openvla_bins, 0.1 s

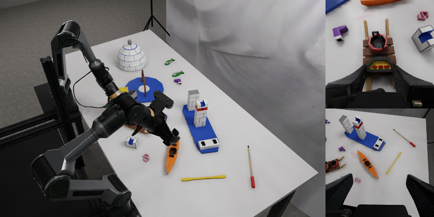R 11 69 965, 46 32 83, 64 53 -56, 100. L -140 48 1368, 54 80 26, -55 57 -61, 49. Camera 1009, 0 -73 -69

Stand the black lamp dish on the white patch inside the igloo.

128 128 128 128 128 128 255 128 122 125 128 126 128 99
